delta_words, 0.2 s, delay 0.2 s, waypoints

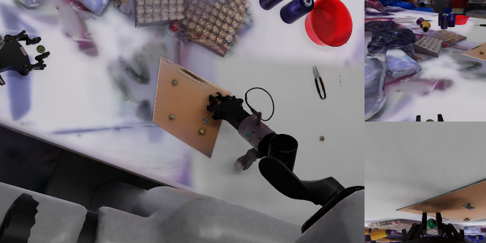R 395 847 165, -25 77 59, -93 -1 -37, 16. L -47 854 257, 77 40 49, 53 0 -85, 31. Camera 867, 33 94 11, 94 -33 0

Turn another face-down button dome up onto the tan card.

R near 1 open 16 L away 2 tipaway 0 close 17
